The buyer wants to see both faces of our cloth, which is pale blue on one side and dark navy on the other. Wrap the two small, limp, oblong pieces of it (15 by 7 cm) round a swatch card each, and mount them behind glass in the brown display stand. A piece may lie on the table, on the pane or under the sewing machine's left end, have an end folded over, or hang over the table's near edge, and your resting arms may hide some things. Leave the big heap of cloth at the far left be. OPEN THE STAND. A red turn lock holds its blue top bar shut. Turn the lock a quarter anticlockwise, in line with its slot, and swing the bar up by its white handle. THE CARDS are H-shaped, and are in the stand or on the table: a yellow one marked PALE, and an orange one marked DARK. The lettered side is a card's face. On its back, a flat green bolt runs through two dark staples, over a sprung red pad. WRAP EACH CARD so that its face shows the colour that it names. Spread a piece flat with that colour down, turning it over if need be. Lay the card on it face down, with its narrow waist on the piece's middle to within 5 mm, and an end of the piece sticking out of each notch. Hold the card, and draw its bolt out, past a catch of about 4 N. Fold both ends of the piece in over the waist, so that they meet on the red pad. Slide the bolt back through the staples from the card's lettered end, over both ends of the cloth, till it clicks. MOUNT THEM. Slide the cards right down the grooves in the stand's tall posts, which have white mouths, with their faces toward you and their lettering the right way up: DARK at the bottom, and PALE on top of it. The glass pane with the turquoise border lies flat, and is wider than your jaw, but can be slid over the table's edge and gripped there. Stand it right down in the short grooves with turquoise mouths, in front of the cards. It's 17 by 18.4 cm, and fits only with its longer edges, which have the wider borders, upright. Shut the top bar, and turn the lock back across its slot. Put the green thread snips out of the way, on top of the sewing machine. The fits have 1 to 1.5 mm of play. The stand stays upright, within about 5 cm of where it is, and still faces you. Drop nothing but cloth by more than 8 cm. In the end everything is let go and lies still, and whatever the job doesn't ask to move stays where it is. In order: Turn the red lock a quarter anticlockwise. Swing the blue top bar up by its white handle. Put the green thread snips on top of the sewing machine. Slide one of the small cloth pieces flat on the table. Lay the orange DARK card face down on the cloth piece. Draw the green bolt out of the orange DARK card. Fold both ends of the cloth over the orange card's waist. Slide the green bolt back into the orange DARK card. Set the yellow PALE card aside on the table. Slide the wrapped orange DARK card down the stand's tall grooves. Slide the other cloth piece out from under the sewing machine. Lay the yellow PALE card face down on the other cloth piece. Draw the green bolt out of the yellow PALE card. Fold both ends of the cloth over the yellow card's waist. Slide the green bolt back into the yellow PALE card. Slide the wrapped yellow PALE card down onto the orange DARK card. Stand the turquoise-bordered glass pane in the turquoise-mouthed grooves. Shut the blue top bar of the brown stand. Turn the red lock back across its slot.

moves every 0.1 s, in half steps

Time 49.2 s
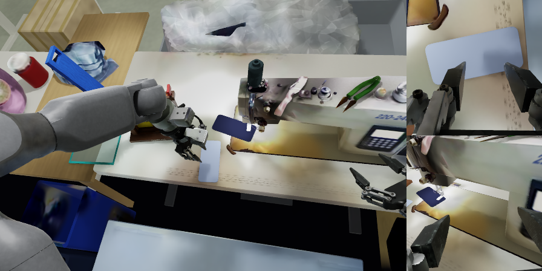C563 R569671309462539584591498542076e603660155 L465701332530595492473500404043e404572280

R440524491491478491500 L472426489503494506500
R438520489491478493493 L471428494503494506500e470466455
R437518492489476493494e565444540 L468430500503492506500e473470459
R441516493491478495495e570434548 L474434503503494506500
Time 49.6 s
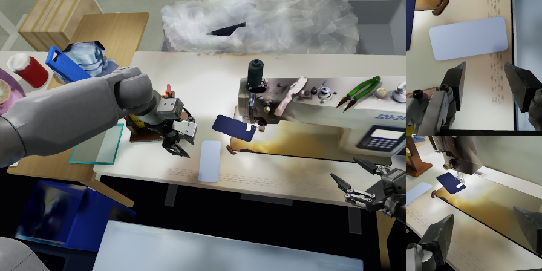C563 R557674307452546575583497555068e615650162 L458688332525597495478500402043e400565273

R442522491491478493493 L469436512503494508500
R442526489489478493494 L464440519503492508500
R445520493491478493500e557438568 L463440527503490508500
R447518494491480493493e560424575 L462440533503490508500
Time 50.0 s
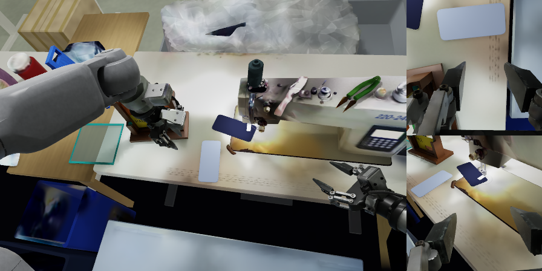C563 R546677306443552564574498567062e626639173 L450677335519598496484500401043e400559268

R446522490489478491494 L460442537503490510500
R442522489489478491495 L459442539505490509500
R443520493491478491493 L459446543505490509500e505490493
R441520493491476491494 L458450548503488510500e508494501
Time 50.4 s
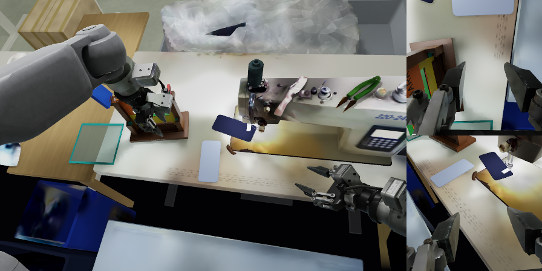C563 R533681304437558551563500577054e634622191 L441667342512599499491500400043e402557267

R451522492491478491495 L465456547503490508500
R479520495495488491500 L468470554503492508500
R498516496497496494500e499472524 L465480561503492510500
R502506498e500508498 L467488560503492508500
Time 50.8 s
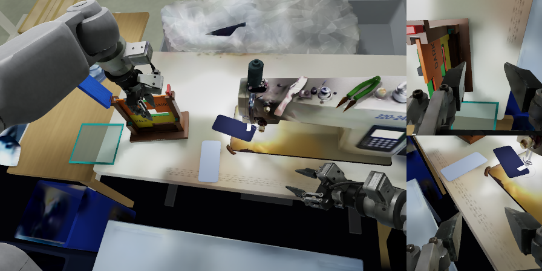C563 R529683303436562545557500582051e636603206 L435662351507600501496501400043e405557270

L481490539502494504500
L486496532502496504500
L488498532500496504500
L488498532
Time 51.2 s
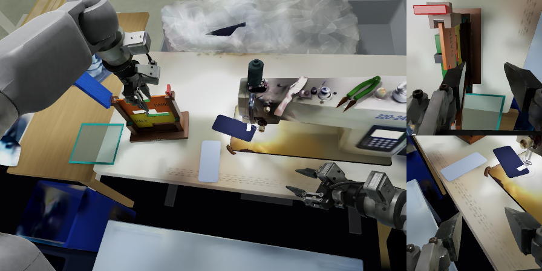C563 R529683303435562545557500582051e636604206 L431661359503600502500502400043e409559274

L489498528502498502500
L491498523502498502500e522500511
L494498517e523498509
L492498517500498502500
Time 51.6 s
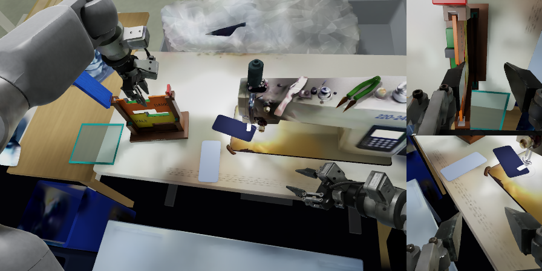C563 R529683303436562545557500582051e636604206 L429661363502600502501502400043e413560277

L492498515
L496498515500498502500
L496498515
L499498508
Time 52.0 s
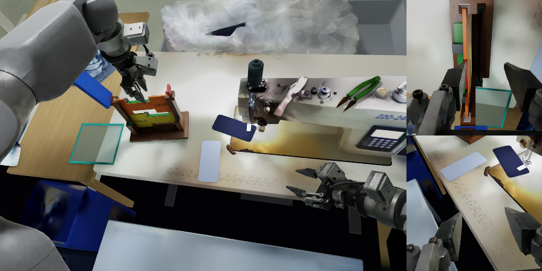C563 R529683303436562545557501582051e636604206 L428661366500600502502502400043e415561279

hold
hold
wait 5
L503512528500498500500
L504528552
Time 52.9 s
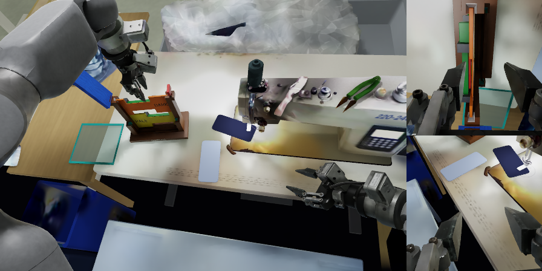C563 R529683303436562545557501582051e636604206 L428662369500600502503502400043e416563281

L504530546
L501544524
L502552514
L504552503
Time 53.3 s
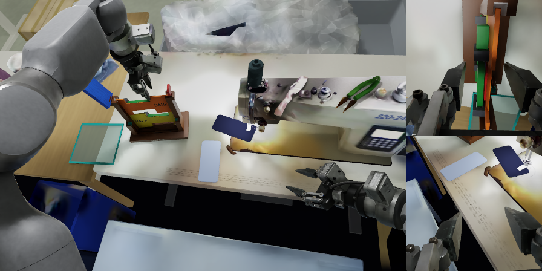C563 R529683303436562545557500582051e636604206 L428671374500600503503503400043e418570286

L504544501
L504536501
L504536498
L502530498
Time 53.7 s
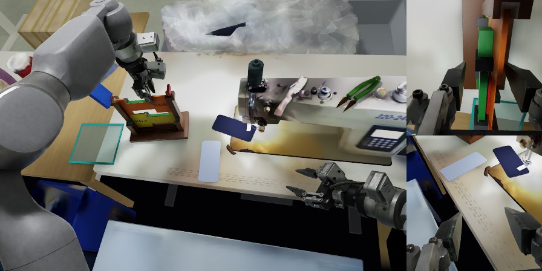C563 R529683303436562545557500582051e636604206 L429677374500600503503503400043e418573288

L502526498
L502522498
L502520498
L502520498
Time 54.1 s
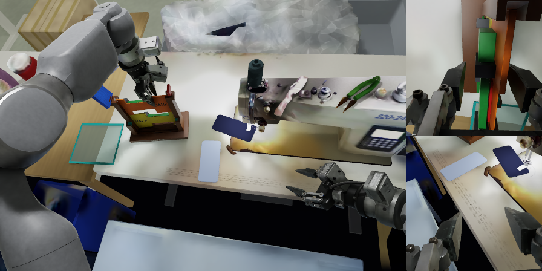C563 R529683303436562545557500582051e636604206 L429680374500600503503503400043e418575289

L502520498
L502520498
L502514498
L501508496
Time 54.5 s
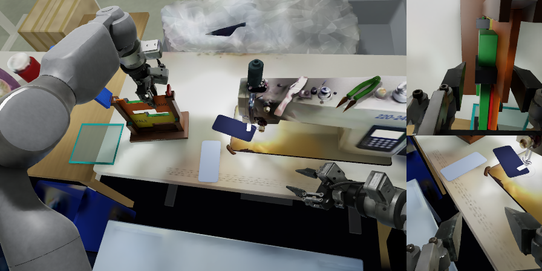C563 R529683303436562545557500582051e636604206 L429683374500600503503503400043e419576289

L502504498
L502504498
L500502500500498500460
L500502500500498500460
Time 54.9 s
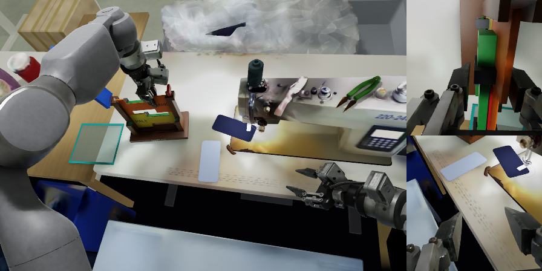C563 R529683303436562545557500582051e636604206 L429683374500600502504502400029e418576289

L502502500500500500467
L500502500500500500476
L500502500500500500476
L500502500500500500476
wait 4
L500498500
L500494500
L500486498
L500478498
L500472500
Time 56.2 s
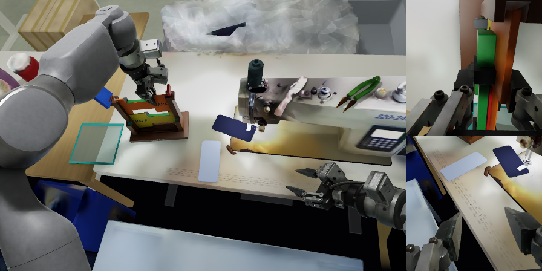C563 R529683303436562545557500582051e636604206 L429681374500600502503502400025e418575289

L498472500
L498472500
L498470500
L498470500
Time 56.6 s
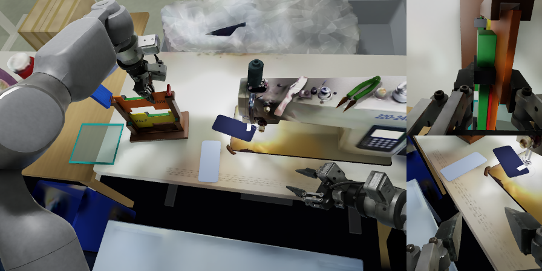C563 R529683303436562545557500582051e636604206 L429678374500600502503502400025e418573288

L498472500
L498472500
L500470502
L500470502
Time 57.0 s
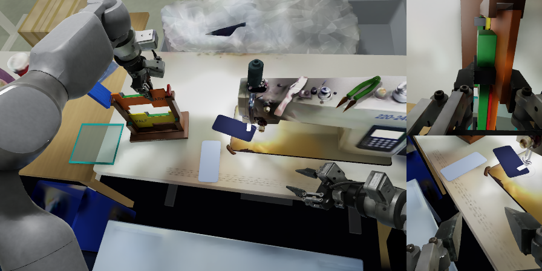C563 R529683303436562545557500582051e636604206 L429674374500600502503502400025e418572287

L500470500
L500470500
L500470500
L500472500
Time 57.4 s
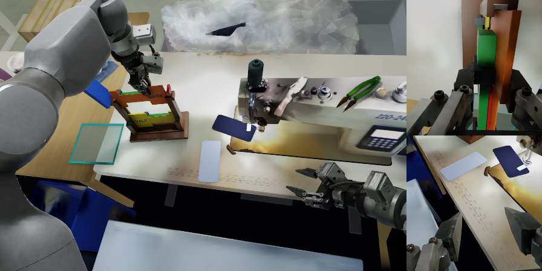C563 R529683303436562545557500582051e636604206 L429670374500600502503502400025e419570286

L500472500
L500470502
L500470502
L500470500
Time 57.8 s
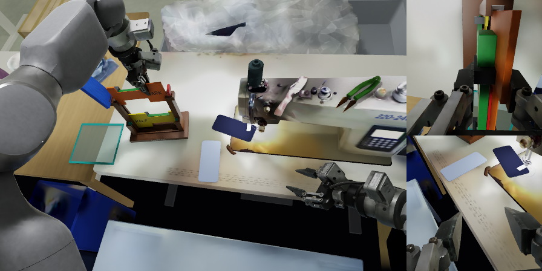C563 R529683303436562545557500582051e636604206 L429666374500600502504502400025e419569286

L500470500
L500470500
L500478500
L500486500
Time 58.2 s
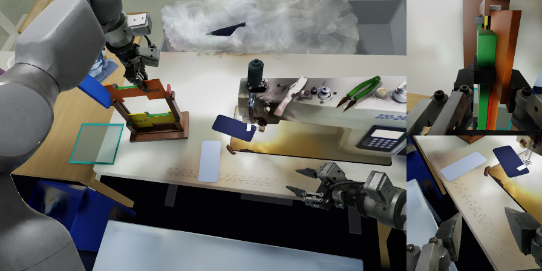C563 R529683303436562545557500582051e636604206 L428663374500600502504502400025e419568285

L500490500
L500492500
L500494500
hold
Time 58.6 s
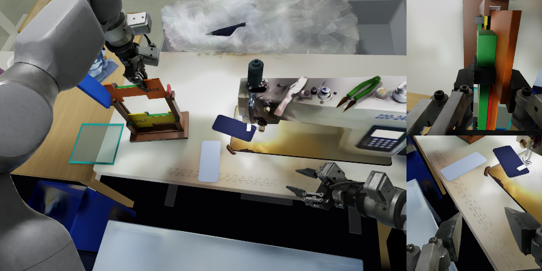C563 R529683303436562545557500582051e636603207 L429662374500600502503502400025e419567285

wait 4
R491500505489500509500 L500480496
R481498510478502519500 L499458492
R486502516478502517500 L500462464
R488504514480502515500 L501482439
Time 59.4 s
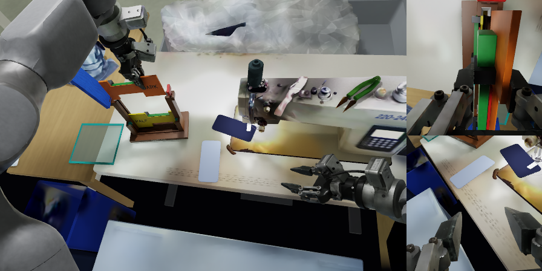C563 R525682305429559538558519580051e634596215 L429656370500600503504503400025e418563281

R487504512482502514500 L501498423
R485502512482502516500 L515508424498506500490
R483502512480502517500 L527516426502510500490
R487504512484500514500 L529518438502510500490
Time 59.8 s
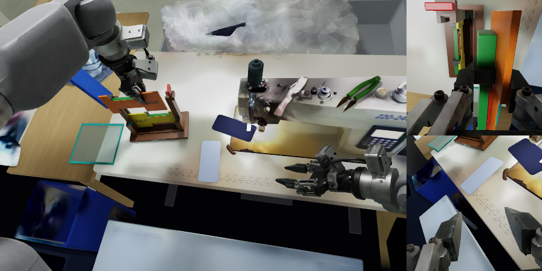C563 R522682307422555531555536575051e632593224 L432656357500600505501505400025e412554271

R489502511484500514500 L538524445502514500490e492474469
R487502510482502514500 L549532456504516498490e497480476
R487502512484502514500 L557536453504518498490
R485502510482502514500 L557536453506520497490
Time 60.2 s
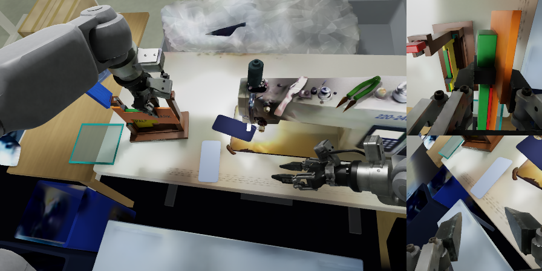C563 R519682308417549525551552569051e630592231 L441662349502600508490509401025e411550266

R485502512482502514500 L559534454506520497490
R485502512482502514500 L557534453506518497490
R487504512482502514500 L557534455506518497490
R485504510482502516500 L559534452506520497490
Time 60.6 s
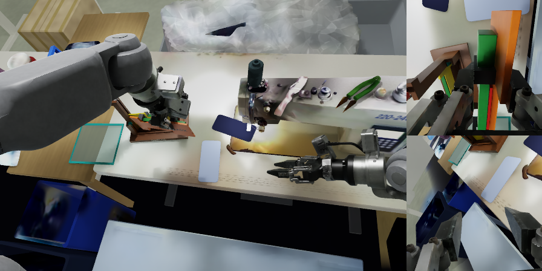C563 R516681310412542521545566560051e628592238 L452668342505599513478514403025e410549264

R485504510482502514500 L557534455506520497490
R485504510482500514500 L557534455506520497490e490506503
R485502510482500516500 L557536455506518497490e493510507
R485504510482502514500 L561538452504518498490
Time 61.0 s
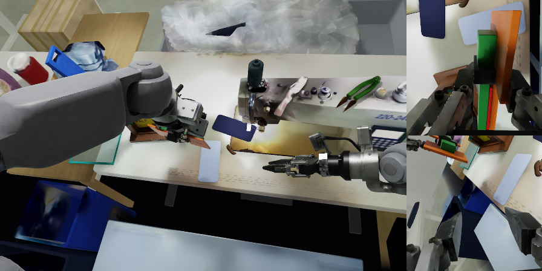C563 R512681312407534516537578550051e625594244 L463674334509598518467520408025e409549264

R485504510482502514500 L558538450504520498490
R483500510482502516500 L559536452506520497490
R485502510482502514500 L557538453506520497490
R485504510482502514500 L558538450506520499490
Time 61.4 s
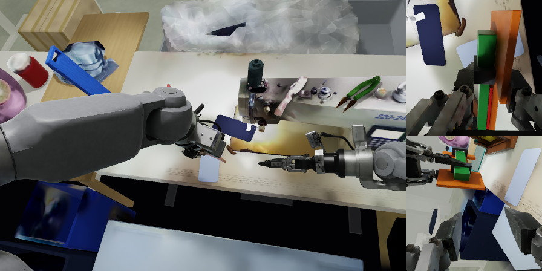C563 R509680314404525514529588539051e622598250 L474680327513597522456525414025e411550266

R483502510482502516500 L558538450506518499490
R483504510482502516500 L558536450504520498490e511516525
R473504511480500517500 L534524468500512498490e500516518
R463504513480500517500 L514512484
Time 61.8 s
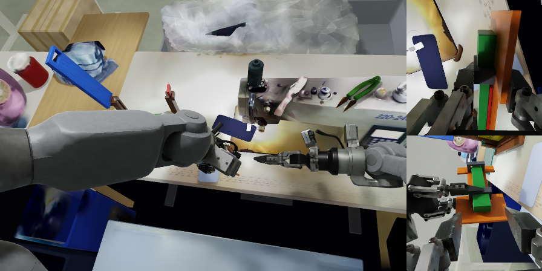C563 R505680316402515513518595526051e619602256 L483685320515596523448527419025e414552269

R457508509487500510500 L501502496
R460510505494500503500 L502502498
R466506502e490516513
R472502501e493514511 L502502498
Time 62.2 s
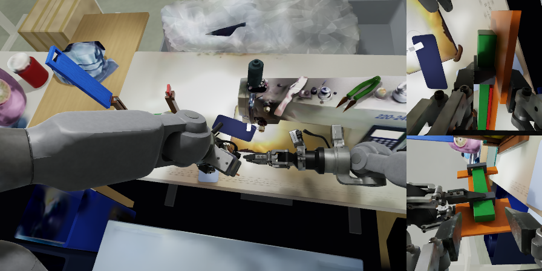C563 R498681318402513513515596522051e616605261 L483685320516596523448527419025e414552269

R476500501
R480500500
R482502500
R482502500
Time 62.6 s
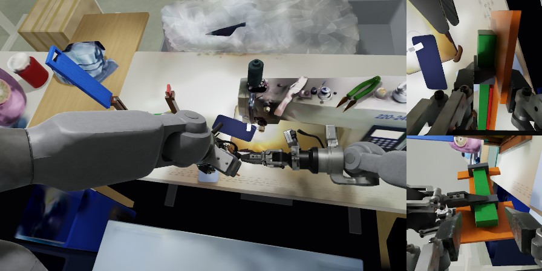C563 R495682318402512513515597521051e615606262 L483686320516596523448527419025e414552270

R482502500
R484502500
R490500499
R496500499
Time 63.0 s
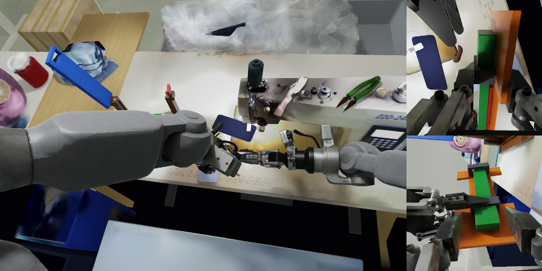C563 R493682318402512512515597522051e613607264 L483686320516596522448527419025e414552270

hold
hold
R485504496500500502500
R475508491
R472512487
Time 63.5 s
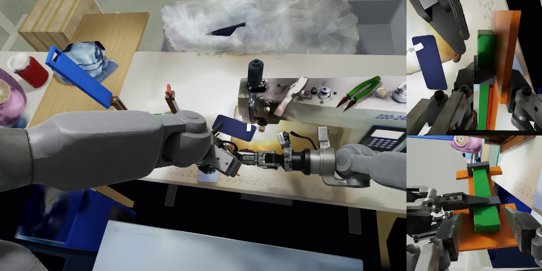C563 R490683318402512513514597522051e613608265 L483686320516596522448527419025e414552270

R485506492
R487504494498500502500
R487504496
R483506492
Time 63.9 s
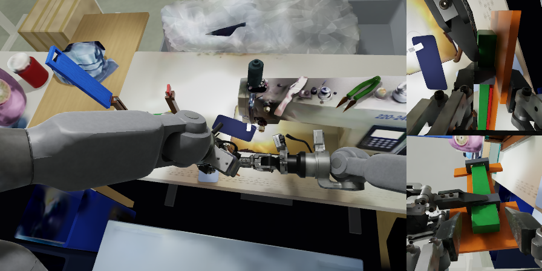C563 R487684317401511513514597521051e611609266 L483686320516596522448527419025e414552270

R485506494
R485506494
R487504494
R491502495
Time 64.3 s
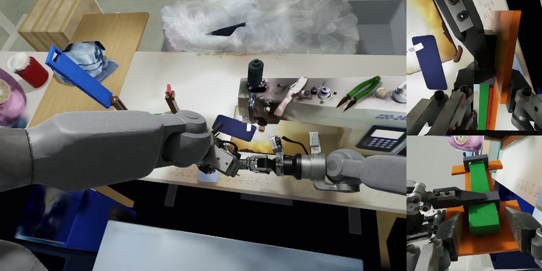C563 R485685316401511513513597521051e610610267 L483686320516596522448527419025e414552270

R496500499
hold
hold
R500500500500500500460
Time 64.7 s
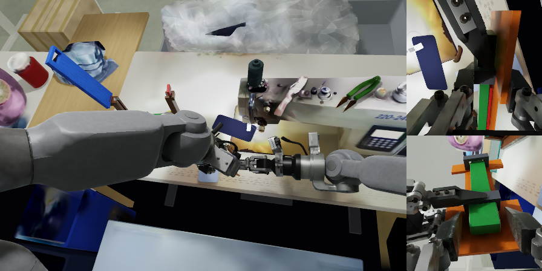C563 R485685316401511513513597521046e610610267 L483686320516596522448527419025e414552270

R500500500500500500460
R500500500500500500460
R500500500500500500472
R500500500500500500472
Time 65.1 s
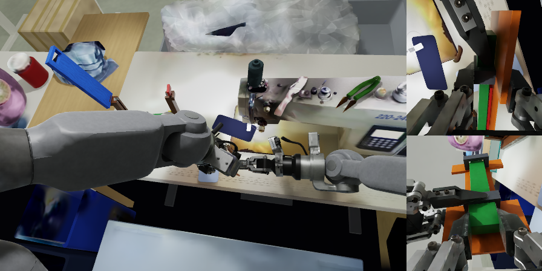C563 R485685316401511513513597521030e610610267 L483686320516596522448527419025e414552270

R500500500500500500472
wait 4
L500500500500500500521
L500500500500500500521
L500500500500500500518
L500500500500500500507
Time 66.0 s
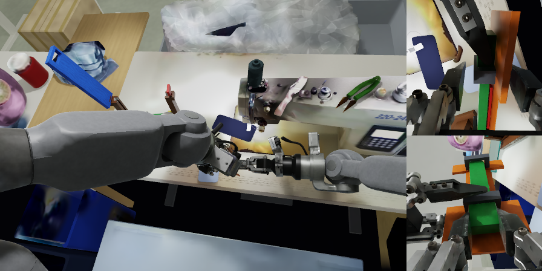C563 R485685316401511513513597521030e610610267 L483686320516596523448528419044e413552269

hold
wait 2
L495470493
L492442487
L492424487
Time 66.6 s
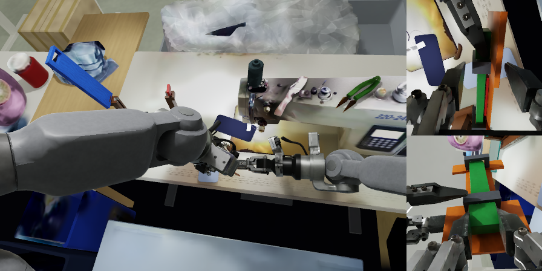C563 R485685316401511513513597521030e610610267 L482679318516596522448527419044e411549265

L490424485
L493454493
L498482500
hold
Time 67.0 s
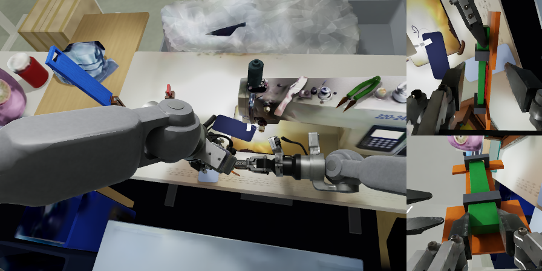C563 R485685316401511513513597521030e610610268 L481671317516596523448528419044e407547259

hold
R499510506513496494490 L483510508493496491500
R499520512527492489490 L468520518486492482500
R500524518533490488490 L453528528483486478500
R502524518535490488490 L455528530483486478500
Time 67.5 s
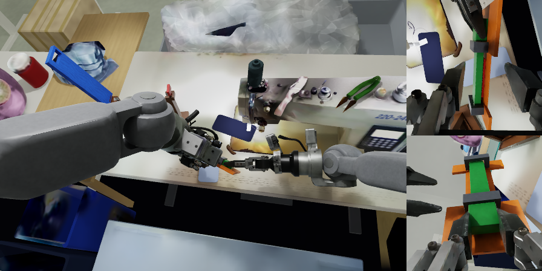C563 R484689317402515509518590540030e608610270 L476675320528595515456526414044e398553259

R502526518535490486490 L453526530483486478506
R502526518535490486490 L453526530483488478506
R500524520535490486490 L453528530481488478506
R502526520535490486490 L454528532481486478500
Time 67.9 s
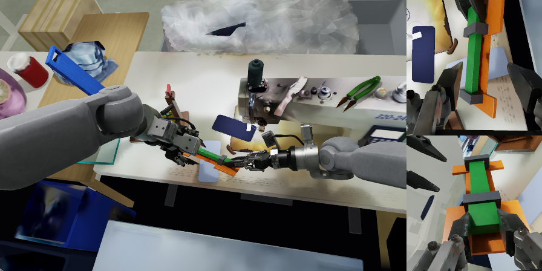C563 R484694321403523506522575562030e604609273 L468680324542590505466521408050e388563260

R502524520535490486490 L454528534483486478500
R502524520533490486490 L454528532483486478500e461560509
R500524518533490486490 L451528530483486478500e467562512
R500526520535490486490 L454526532483486478500
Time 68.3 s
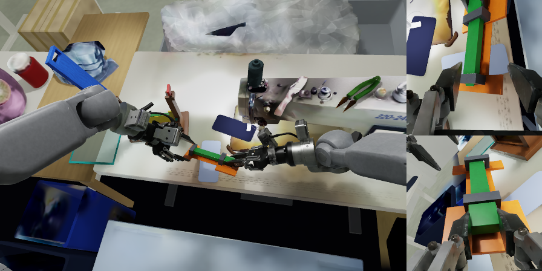C563 R484699324405531505523556580030e600607275 L460685329557582498477514404051e381575262

R502524518535488486490e489498507 L454526534483488478506
R502524520535490486490e491498507 L454528534483488478506
R501520522535492488490 L456530534483488480506
R500522518533490486490 L460532531483488480500
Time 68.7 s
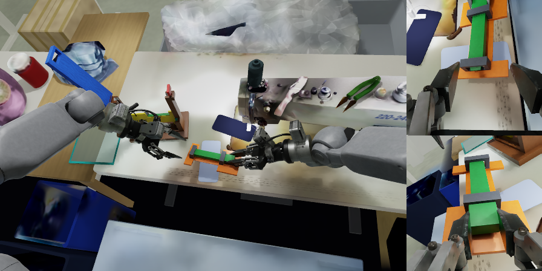C563 R485704327408539507520532593030e598606277 L453690334570571493485505401057e379585267

R502524518533488486490 L473536527486488484500
R500522520535490486490 L485542522488490487500
R502518516527492489490 L503534512495496493500
R501510506515494494490 L513528504
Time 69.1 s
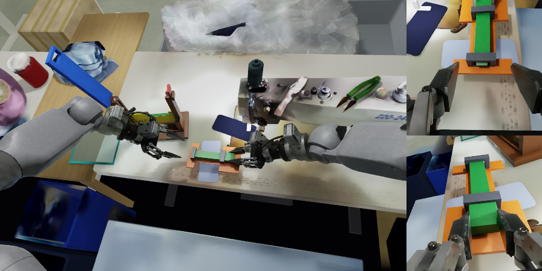C563 R485707330411545509515511598030e594604279 L451696337576565492490500400058e380593271

R501508506509498495490 L518518502e501518506
R503508508510498497490 L516514498498500498500e499516504
R500504504508498497490e504504498 L516512498
R503506506506498497490 L510512499
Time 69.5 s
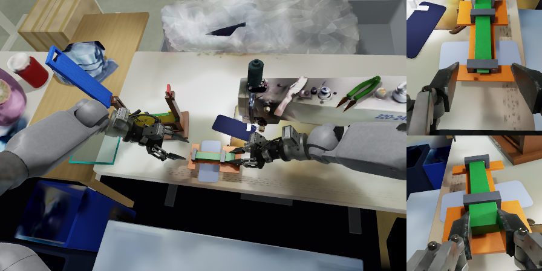C563 R485709331412547509513505599030e593604280 L454699336576564492490499400058e381595272

R501502506506500499490 L512510503
R501502506508500497490 L512510501
R500502504506498497490 L510510499
L506506499
